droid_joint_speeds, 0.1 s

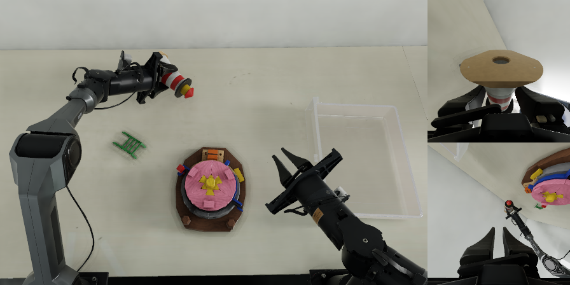R joints 47 48 -23 -82 19 -116, 246 -151 240, 84 40 -36, -53 75 -41, 15. L joints -4 137 -99 -77 42 14, 563 114 82, 49 -69 -53, 32 -42 85, 55. Camera 9 -10 834, 42 -1 -91, -1 -100 0

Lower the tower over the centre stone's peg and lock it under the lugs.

[-0.41, 0.32, -0.39, 0.06, 0.02, 0.13, 0.78, -0.09, -0.05, -0.07, 0.21, 0.42, -0.41, 0.57]
